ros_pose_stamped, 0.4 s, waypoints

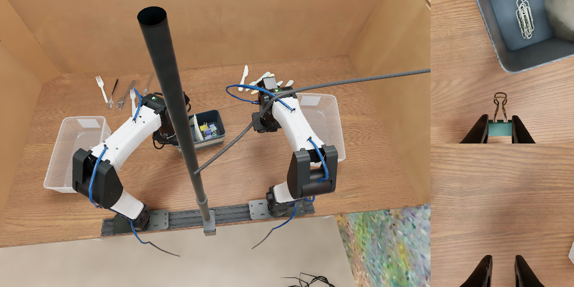R 268 -232 164, 16 0 -99, 0 -100 0, 19. L 244 108 176, 11 4 -99, -18 -98 -6, 19. Camera -188 -23 965, 46 -2 -89, -9 -100 -2
right_pose: {position: {x: 0.2683, y: -0.2316, z: 0.1642}, orientation: {x: 0.997, y: 0.002, z: 0.078, w: 0.001}}
right_gripper: {position: 0.0191}
left_pose: {position: {x: 0.2444, y: 0.1081, z: 0.1755}, orientation: {x: -0.994, y: 0.090, z: -0.052, w: 0.027}}
left_gripper: {position: 0.0188}

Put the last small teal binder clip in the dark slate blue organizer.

right_pose: {position: {x: 0.2684, y: -0.2319, z: 0.1641}, orientation: {x: 0.997, y: 0.002, z: 0.078, w: 0.001}}
right_gripper: {position: 0.0194}
left_pose: {position: {x: 0.2819, y: 0.0035, z: 0.1667}, orientation: {x: -0.995, y: -0.042, z: -0.058, w: 0.067}}
left_gripper: {position: 0.0143}
